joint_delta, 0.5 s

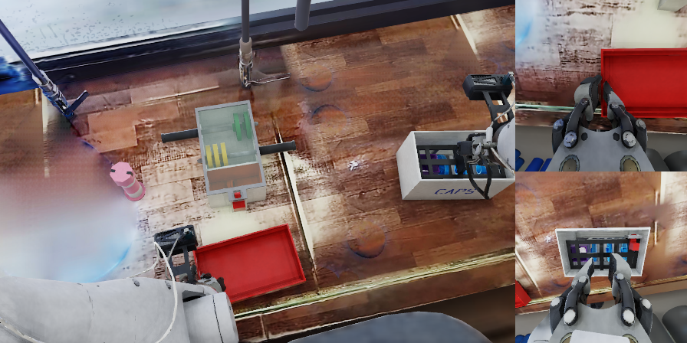R joints 73 -54 -96 -106 61 15 23, 454 -423 144, 39 -9 -92, -20 -98 1, 26. L joints -40 -78 54 -127 -106 34 33, 341 115 42, 42 3 -91, 6 -100 -1, 3. Camera 188 38 898, 37 -8 -92, -21 -98 0

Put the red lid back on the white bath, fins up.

R509507504499493506517501 L500500500500500500500497
